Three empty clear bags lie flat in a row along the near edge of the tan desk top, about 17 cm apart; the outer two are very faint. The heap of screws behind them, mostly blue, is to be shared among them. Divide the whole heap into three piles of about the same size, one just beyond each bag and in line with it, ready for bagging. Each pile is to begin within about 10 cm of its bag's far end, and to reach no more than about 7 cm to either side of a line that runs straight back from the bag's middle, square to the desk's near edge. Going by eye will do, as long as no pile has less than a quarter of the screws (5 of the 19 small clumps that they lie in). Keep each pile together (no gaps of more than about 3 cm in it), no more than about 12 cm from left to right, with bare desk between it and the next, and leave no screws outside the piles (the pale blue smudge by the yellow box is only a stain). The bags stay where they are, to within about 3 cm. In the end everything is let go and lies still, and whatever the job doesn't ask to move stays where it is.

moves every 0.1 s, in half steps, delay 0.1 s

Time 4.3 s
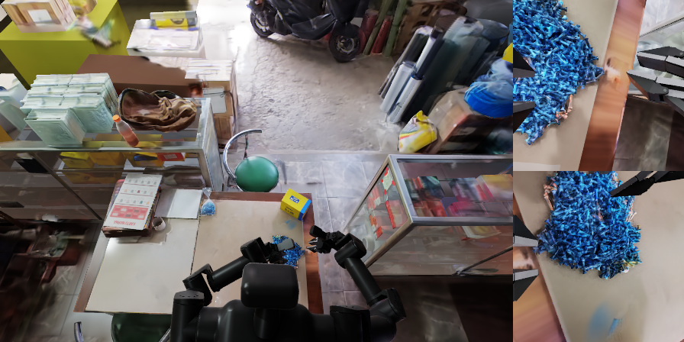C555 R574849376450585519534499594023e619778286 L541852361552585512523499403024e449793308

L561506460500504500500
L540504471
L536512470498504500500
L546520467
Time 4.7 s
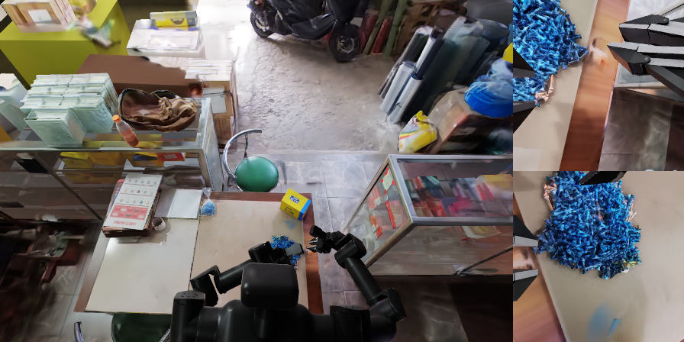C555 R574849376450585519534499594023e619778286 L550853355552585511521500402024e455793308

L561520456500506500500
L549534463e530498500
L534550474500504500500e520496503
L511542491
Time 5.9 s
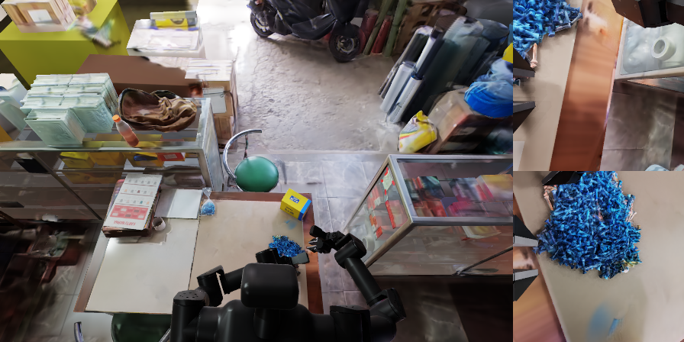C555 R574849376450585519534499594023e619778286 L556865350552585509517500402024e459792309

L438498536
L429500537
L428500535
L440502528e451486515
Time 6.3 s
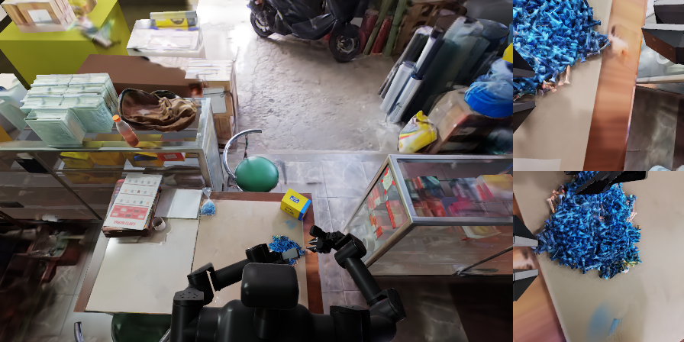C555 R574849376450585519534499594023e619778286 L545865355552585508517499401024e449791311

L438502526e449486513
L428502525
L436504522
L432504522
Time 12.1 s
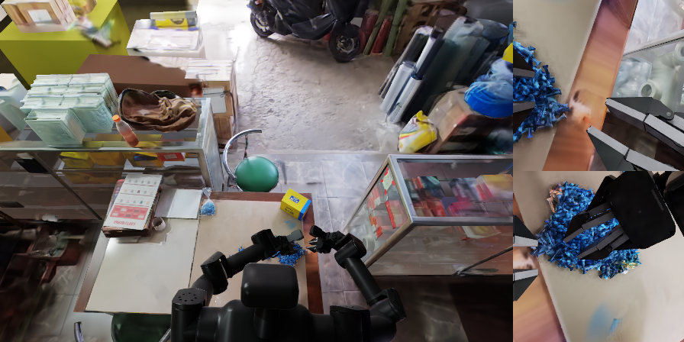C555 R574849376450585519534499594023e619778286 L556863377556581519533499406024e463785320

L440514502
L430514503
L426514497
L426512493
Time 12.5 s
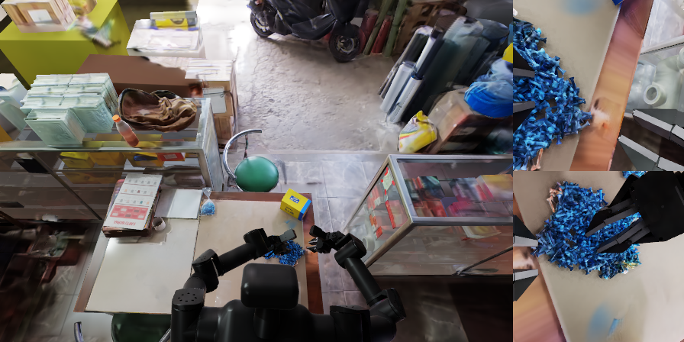C555 R574849376450585519534499594023e619778286 L546863378555581519532500405024e454784321

L428510493
L430508493
L432506494
L434504492
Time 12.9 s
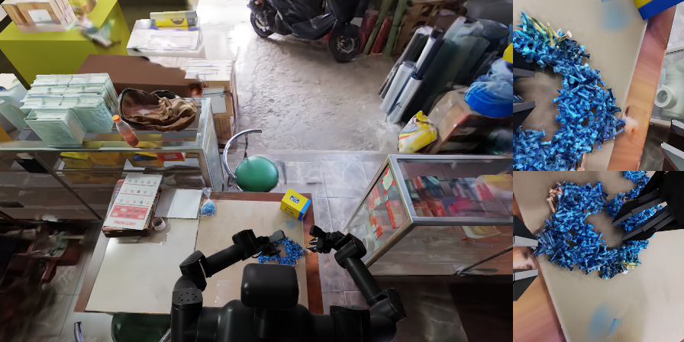C555 R574849376450585519534499594023e619778286 L532864377554582519532500405024e442785320

L434504492
L429504489
L425504487
L437504488
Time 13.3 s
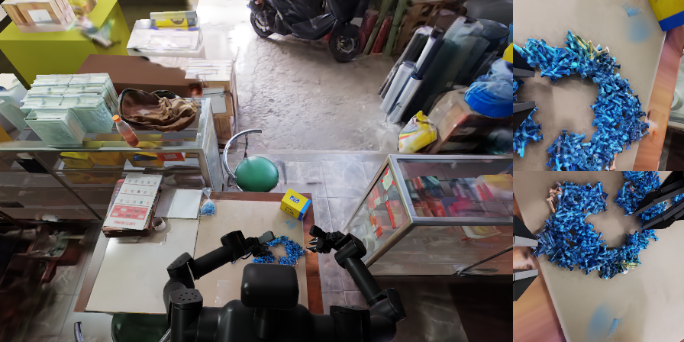C555 R574849376450585519534499594023e619778286 L519864376554582519532500405024e431783317

L437504488
L433502486
L435504488
L437504486
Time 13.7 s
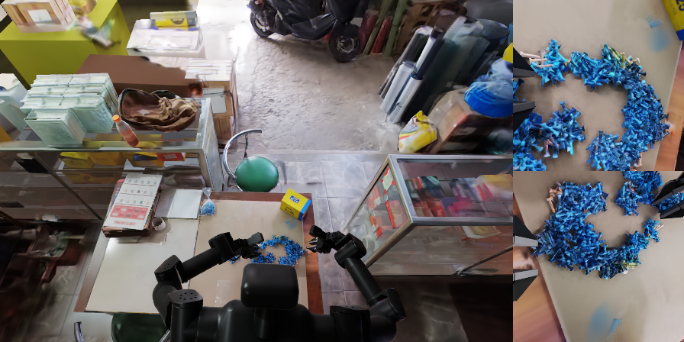C555 R574849376450585519534499594023e619778286 L506864374554582519532500405025e420781313

L431504481
L437504486
L435504484
L433502482
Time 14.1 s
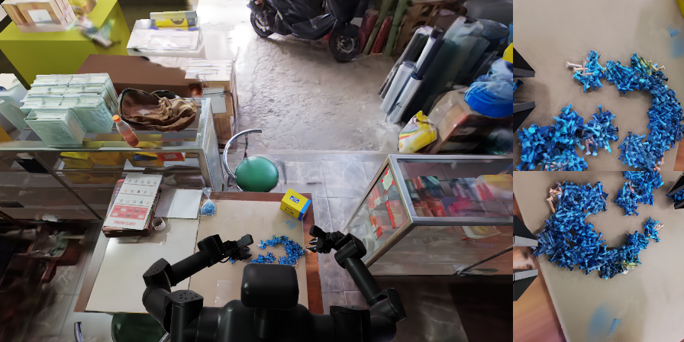C555 R574849376450585519534499594023e619778286 L494865371554582519532500405024e411778308

L437504486
L443504484
L445502482
L468480494498494500500
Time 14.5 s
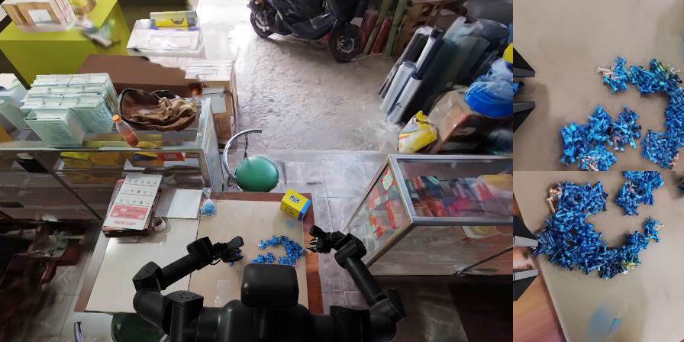C555 R574849376450585519534499594023e619778286 L483864369555582519532500405024e404774305

L500458506498486500500
L544438529500490500500
L563434544500496504500
L582424558502498502500
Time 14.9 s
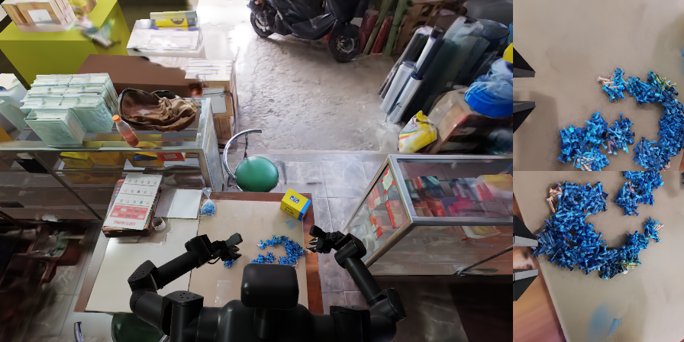C555 R574849376450585519534499594023e619778286 L483857371551583520539498408024e404772306

L582422558502496502500e559518552
L580424557e565516552
L585426556502496500500
L550454535
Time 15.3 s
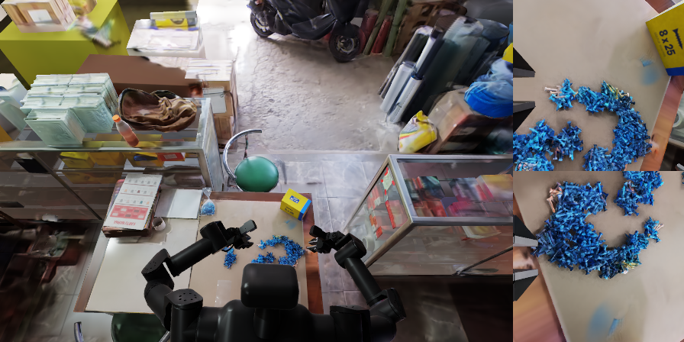C555 R574849376450585519534499594023e619778286 L499844381548585521542499409024e414775315

L523478516
L498500502
hold
hold
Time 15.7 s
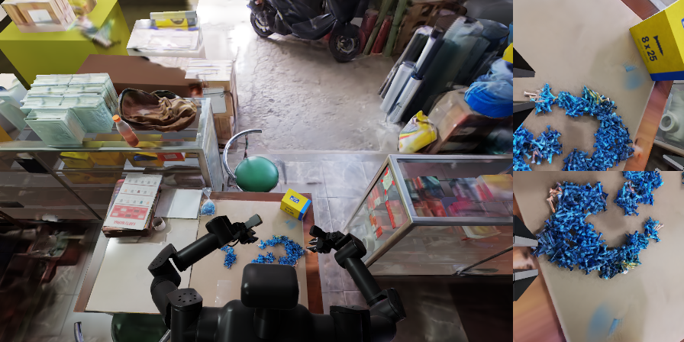C555 R574849376450585519534499594023e618778286 L503839384548585523543500410024e419775320

hold
R491522491500490504500 L520506503500504500500
R483542485502480506500 L540514505500508500500
R489554485500480504500 L564520506500510500500
R497550492500484504500 L570522509500510500500
R498540496500486504500 L564518506500510498500
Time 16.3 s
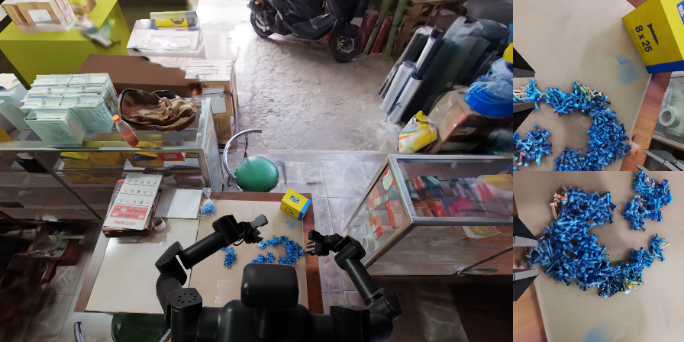C555 R572857374445582513522499598023e616780288 L511843386549585520539500408024e426776323

R500528498500494502500 L562518506500510500500
R502516502 L566522508500510500500
R500512500 L564516506500510500500
R498512500 L556518508500510500500
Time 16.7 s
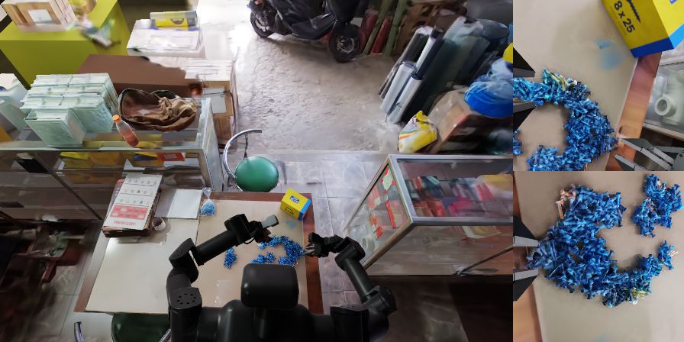C555 R572862373443582511518500598023e613781291 L524847387550585516532499405024e437776327

R496512500 L559518510502510500500
R488508499 L562522508502510500500
R478504499 L562524506500510500500
R466500498 L554532506500510500500
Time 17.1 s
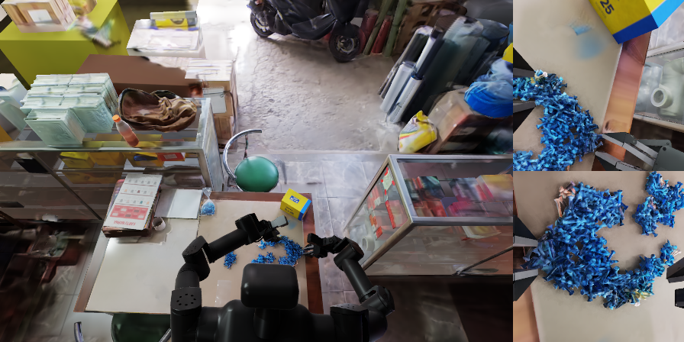C555 R570864374443582511518499598023e612782291 L536851389552585513526500403024e449776330

R460502493 L554536506500510500500
R458502493 L538546502500508502500
R458502493 L528550500500508502500
R484480495500504500500 L512540499
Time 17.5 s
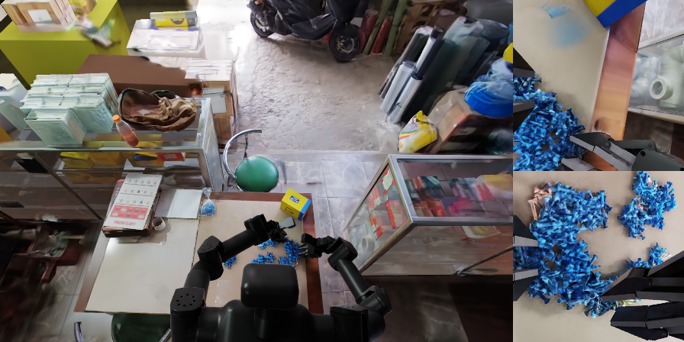C555 R563864373443582511518499598023e611783290 L545859390552585510519499402024e461775331

R510456499500510500500 L504526498
R540452503500516496500 L500516500
R548456503498516494500 L494514500
R552460501498516494500 L480514497
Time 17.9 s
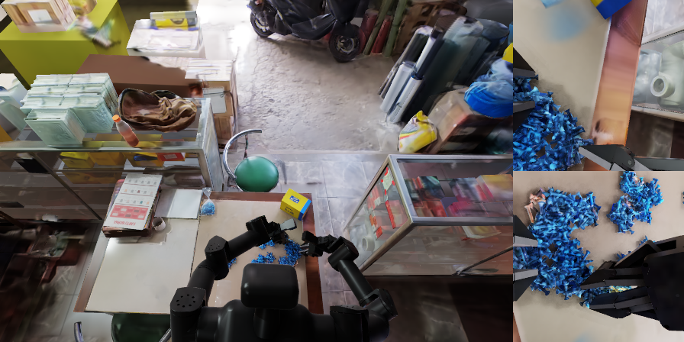C555 R565856373446583515526499597023e614782287 L547863390553584509518499402024e466774331

R554458504498516494500 L468514492
R534476502498510496500 L453514489
R510492501 L443514486
L433514486
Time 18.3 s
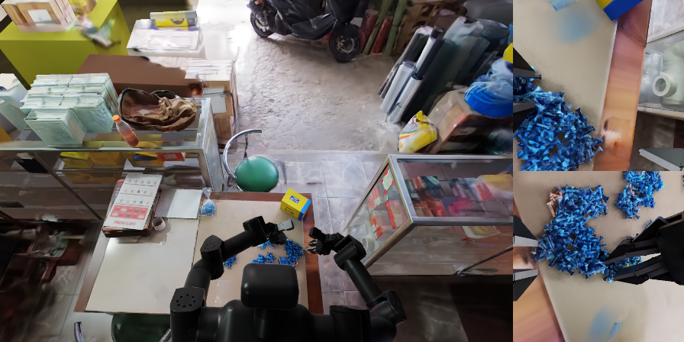C555 R574850374450585519534499594023e618779284 L542863389553584509517500402024e460774331

L425514485
L421514485
L429508485
L431506485
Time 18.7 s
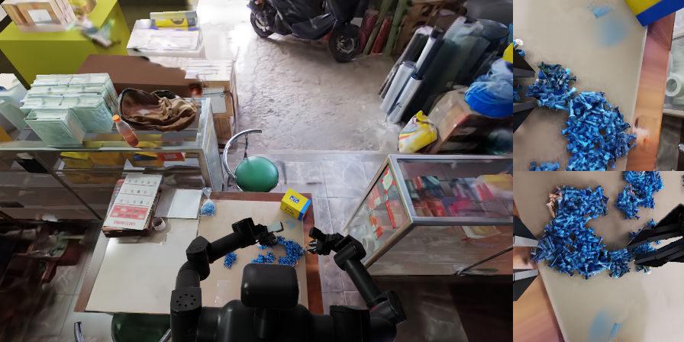C555 R573850374450585519534499594023e618779284 L528864387552585509518500402024e446776330

L429506485
L431504487
L433504490
L431504489
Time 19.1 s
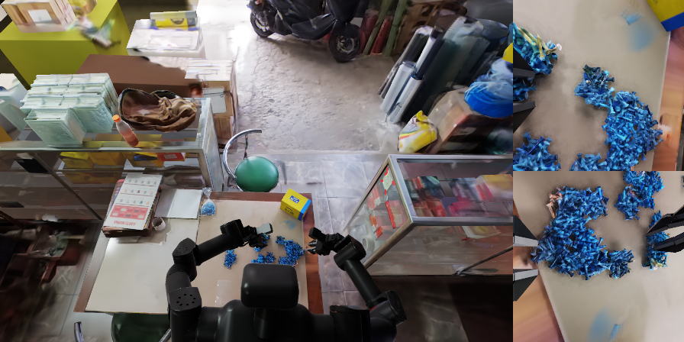C555 R573850374450585519534500594023e618779284 L515864385552585509518500402024e434775328

L429504489
L429506489
L430506491
L430506491
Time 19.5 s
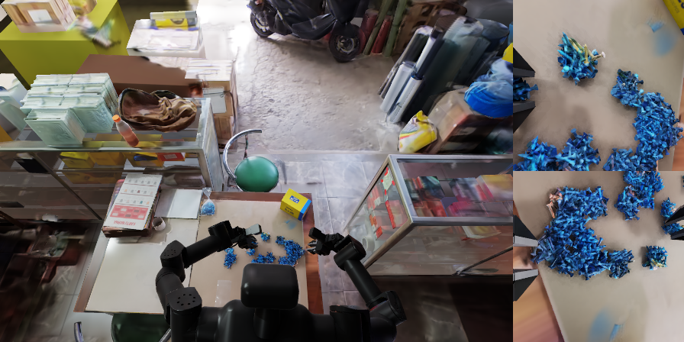C555 R573850374450585518534500594023e618779284 L502864384552585509518500402024e424773324

L428506493e458498473
L426506493e460498471
L428506491
L432506494
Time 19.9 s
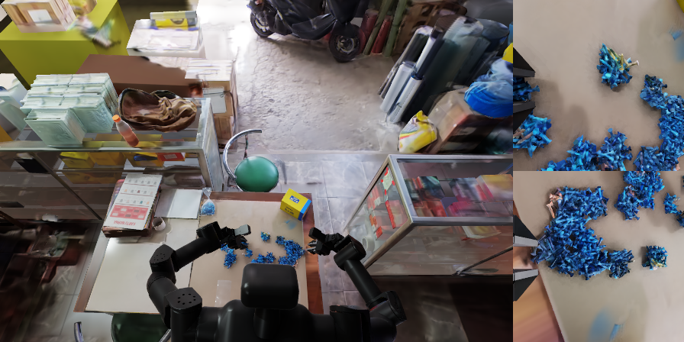C555 R573850374450585518534500594023e618779284 L488864383553585509518500402025e416772320

L434506496
L466484500500494500500
L498462504500488502500
L537448510500490500500
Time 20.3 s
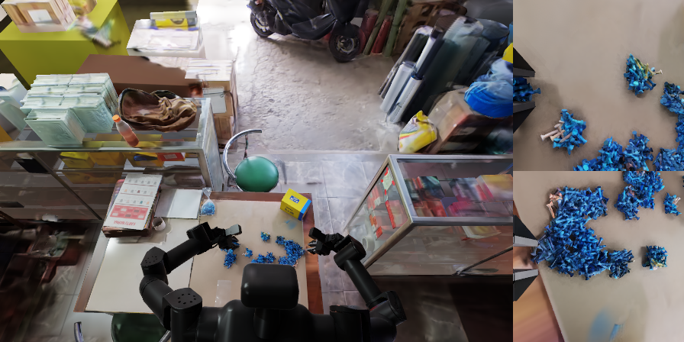C555 R573850374450585518534500594023e618779284 L479863383551585511521499402024e410769317

L553448519502492498500
L553456521502494498500
L553458519500494498500
L553456521502494498500
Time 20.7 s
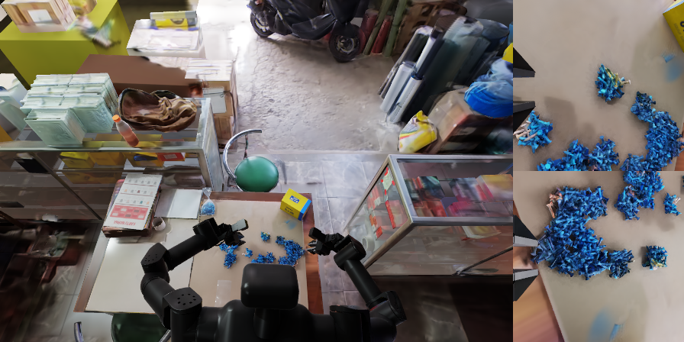C555 R573850374450585518534500594023e618779284 L488854386550585514528499404024e412768320

L553458519502496498500
L533474512
L527478510502498498500
L523480510500496500500
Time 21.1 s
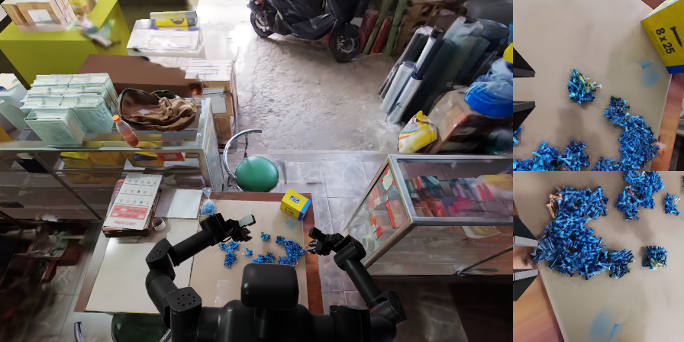C555 R573850374450585518534500594023e618779284 L495848389550585516531500405024e416768323

L528478508
L523480510502498498500
L518484507502496500500
L516488505
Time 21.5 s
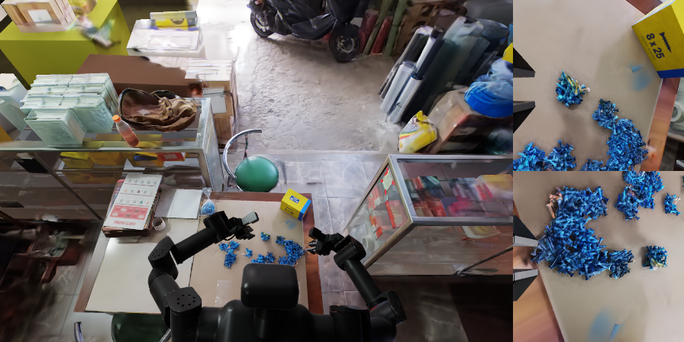C555 R573850374450585518534500594023e618779284 L499844390550585517533500406024e418768325

L516488505
L514488505
L512488505500498498500
L512490505e510508499
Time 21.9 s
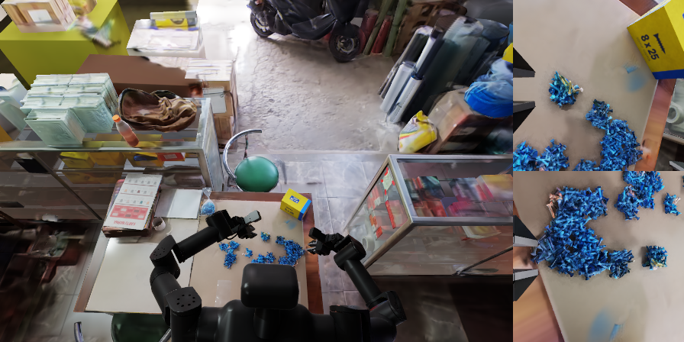C555 R573850374450585518534500594023e618779284 L502842391550585518534500406024e420768326

L508494503
L506500496
L502502496
hold
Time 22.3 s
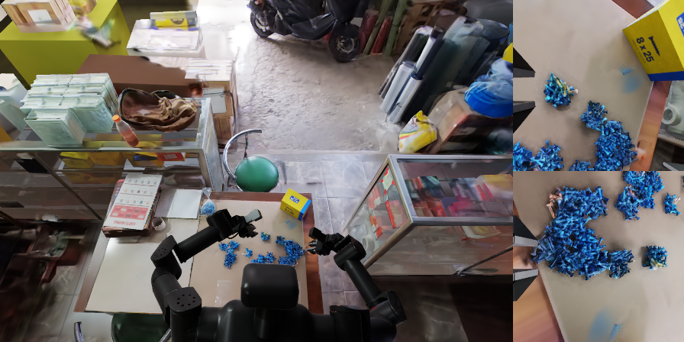C555 R573850374450585518534500594023e618779284 L503841392550585518534500406024e421769326

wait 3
L521508489
L540514477500502500500
L558516464498506500500
L561520462498506500500
L563520462
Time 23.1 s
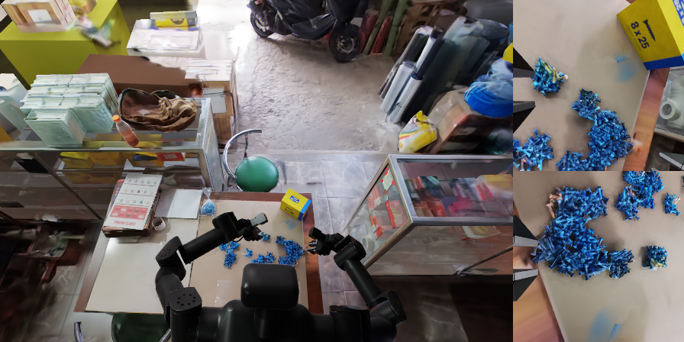C555 R573850374450585518534500594023e618779284 L511843387550585517533500406024e425772326

L561520462500506500500
L563520460500506500500
L563520460500506500500
L563522458498506500500
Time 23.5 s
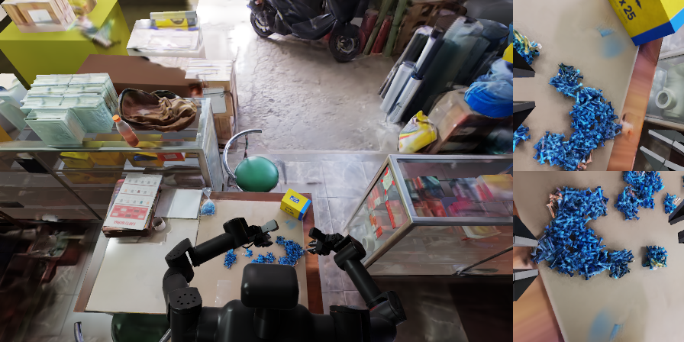C555 R573850374450585518534500594023e618779284 L524847380551584516530500404024e433776326

L561522460
L561524462498504502500
L561530462498506502500
L559532462500506500500
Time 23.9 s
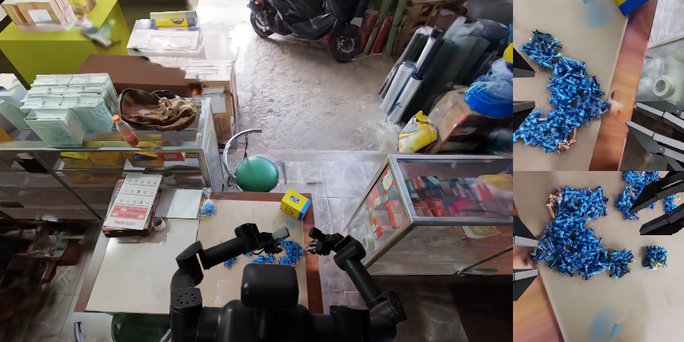C555 R573850374450585518534500594023e618779284 L536851373551585514527500404024e442779325

L556534464500506500500
L544546471
L534556478500506500500
R494514500500494502500 L513546485
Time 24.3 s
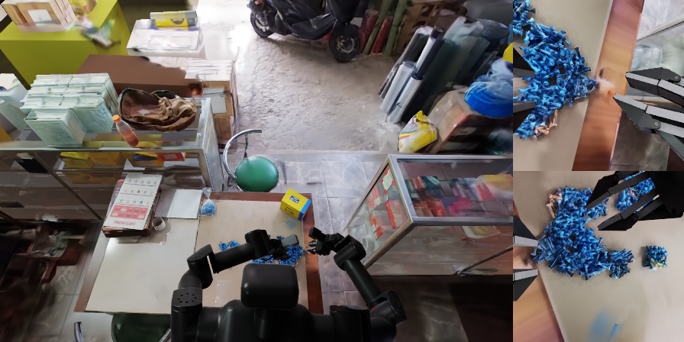C555 R573850374450585518534500594023e618779284 L547858368552585512523500403024e450782324

R490526499502488504500 L501530492
R490536499502484504500 L498518498
R494538500502484504500 L496518496
R498538500502484504500 L488510493
